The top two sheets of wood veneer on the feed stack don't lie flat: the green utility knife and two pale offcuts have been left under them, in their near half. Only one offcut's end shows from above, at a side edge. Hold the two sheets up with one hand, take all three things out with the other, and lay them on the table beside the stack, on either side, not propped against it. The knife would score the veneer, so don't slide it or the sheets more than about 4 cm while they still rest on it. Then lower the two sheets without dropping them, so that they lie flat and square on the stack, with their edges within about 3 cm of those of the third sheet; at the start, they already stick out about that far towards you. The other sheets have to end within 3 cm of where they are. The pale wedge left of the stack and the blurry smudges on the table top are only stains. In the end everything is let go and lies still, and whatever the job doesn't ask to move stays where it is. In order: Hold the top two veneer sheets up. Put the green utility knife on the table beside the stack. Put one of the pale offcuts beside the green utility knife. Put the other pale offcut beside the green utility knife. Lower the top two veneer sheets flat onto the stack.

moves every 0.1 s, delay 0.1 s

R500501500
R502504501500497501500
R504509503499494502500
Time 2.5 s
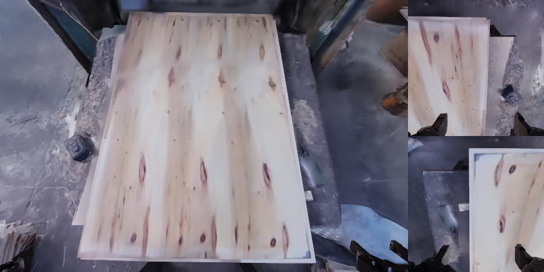C571 R595615231498588548400497501088 L400610229502587550400502501088

R507515505499491503500
R509521506499487504500
R512525508501484505500
R515529509502482506500
R518530509504480507500
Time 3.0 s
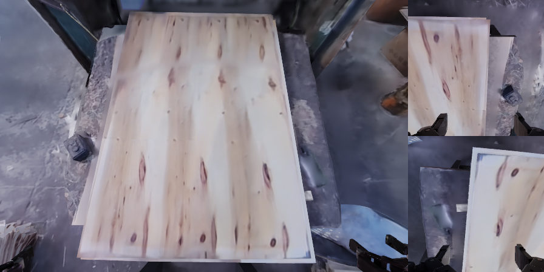C571 R597621233489588547401494488088 L400610229502587550400502501088

R520531510507478508500
R523531510509478509500
R525529510512478509500
R527527509515480508500
R530524509518481507500
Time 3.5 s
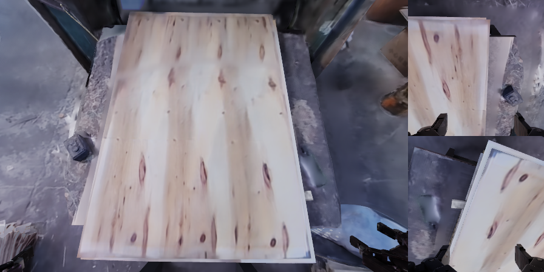C571 R604630236471582549407487465088 L400610229502587550400502501088

R531522508520484506500
R533519507521486505500
R533516506521488504500
R533513505521491503500
R531510503519493501500
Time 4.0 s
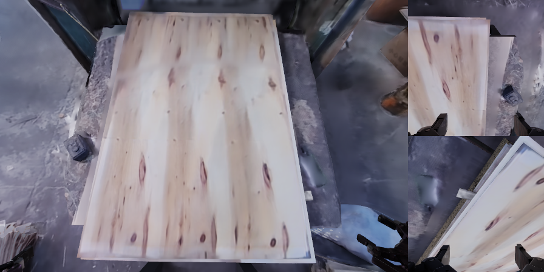C571 R613636238457569559415491449088 L400610229502587550400502501088

R528508502517495501500
R523506501514497500500
R517504501511498500500
R511503501507499500500
R507502501504500500500
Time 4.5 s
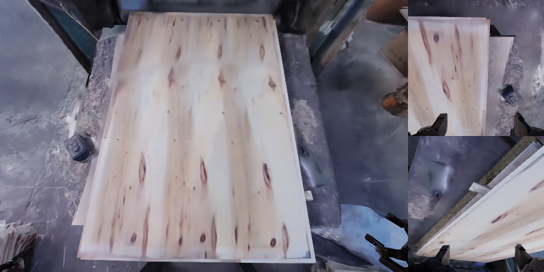C571 R620638239454559567417499444088 L400610229502587550400502501088

R504501500
hold
hold
hold
hold
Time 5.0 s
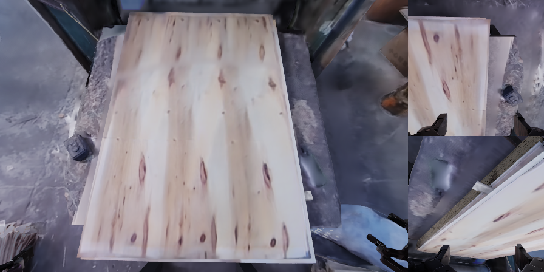C571 R621638239455557568417500445088 L400610229502587550400502501088

hold
L502503500
L506510502497500502500
L514522503494501504500
L523535504490502507500
L533550505486503510500
L542562503483504514500
L549572500481505519500
